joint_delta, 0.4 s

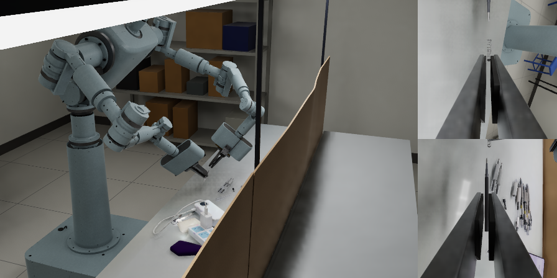R joints 14 66 -13 -110 11 47 4, 383 -39 80, 45 58 -67, 77 13 63, 4. L joints -28 94 9 -50 -114 91 30, 382 70 79, -61 -9 -79, -78 -13 61, 4. Camera 1001 -1676 867, -32 88 -34, 94 34 0

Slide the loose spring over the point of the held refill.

R500500500500500500500496 L501513504520501508507497
